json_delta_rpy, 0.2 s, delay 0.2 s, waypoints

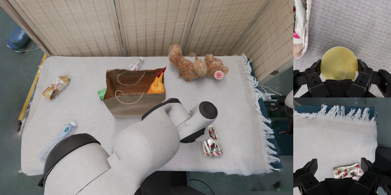R 374 -548 265, 0 0 -100, -100 1 0, 85. L 388 -228 44, 0 0 -100, -26 97 0, 68. Camera 215 -15 892, 39 0 -92, -1 -100 0

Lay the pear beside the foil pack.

{"right": {"position": {"x": 0.1, "y": -0.6, "z": -0.5}, "rotation": {"roll": -0.4, "pitch": 0.1, "yaw": 0.2}, "grip": 0.99}, "left": {"position": {"x": -1.6, "y": 1.9, "z": 2.1}, "rotation": {"roll": -0.1, "pitch": -0.1, "yaw": -0.2}, "grip": 1.00}}
